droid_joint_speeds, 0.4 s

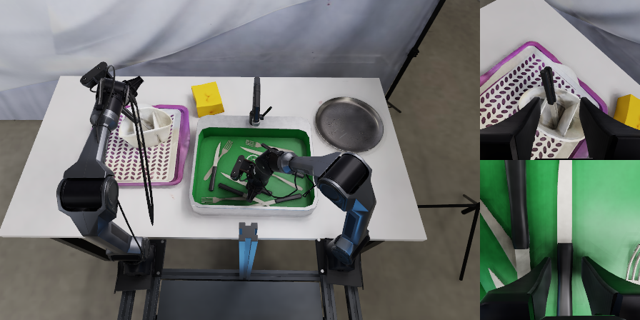R joints 52 108 -54 5 33 -24, 234 -52 21, 8 15 -99, 91 -42 1, 31. L joints -3 93 -83 21 51 -50, 433 358 264, 57 29 -77, 62 -76 18, 42. Camera -170 3 974, 47 -1 -88, -2 -100 0

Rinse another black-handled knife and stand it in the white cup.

[0.00, 0.00, 0.00, 0.00, 0.00, 0.00, 0.72, 0.00, 0.00, 0.01, 0.00, -0.01, -0.01, 0.58]
